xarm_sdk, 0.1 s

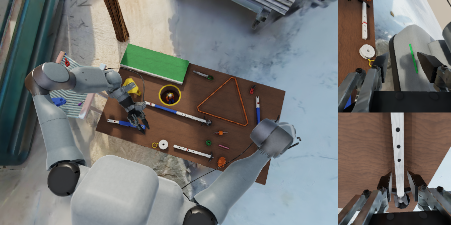R 374 -533 174, -21 -6 -98, 25 -97 0, 28. L 275 88 331, -55 -74 -39, -70 15 70, 50. Camera 115 -83 1541, 23 7 -97, 30 -95 0
right.set_servo_cartesian([374.2, -532.7, 174.1, 179.8, 12.4, 14.4])
right.set_gripper_position(236)
left.set_servo_cartesian([275.1, 88.1, 331.2, 119.0, -36.7, -54.7])
left.set_gripper_position(416)

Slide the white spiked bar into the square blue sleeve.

right.set_servo_cartesian([374.7, -529.2, 186.2, 179.9, 12.0, 14.9])
right.set_gripper_position(289)
left.set_servo_cartesian([275.3, 88.0, 331.1, 118.9, -36.8, -54.7])
left.set_gripper_position(423)
